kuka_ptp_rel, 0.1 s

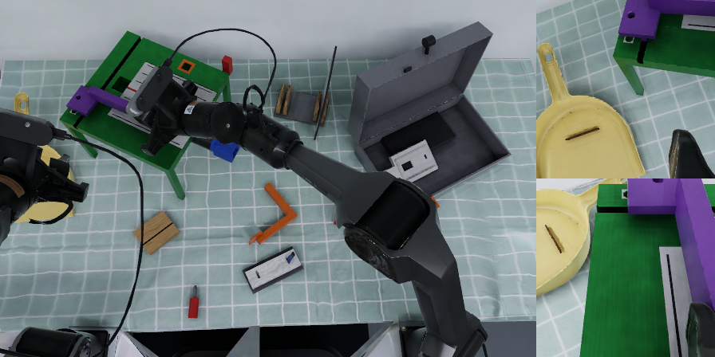R joints 47 125 -103 44 20 -52, 388 195 183, 36 76 -53, 90 -43 0, 14. L joints -9 51 -54 9 56 4, 252 288 288, 67 4 -74, -20 -95 -24, 31. Camera 0 2 847, 37 -3 -93, -1 -100 3

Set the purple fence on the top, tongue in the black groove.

R: PTP_REL {A1 0.00, A2 0.06, A3 -0.01, A4 0.08, A5 -0.02, A6 -0.21}
R: GRIP(0.0)
L: GRIP(30.2)
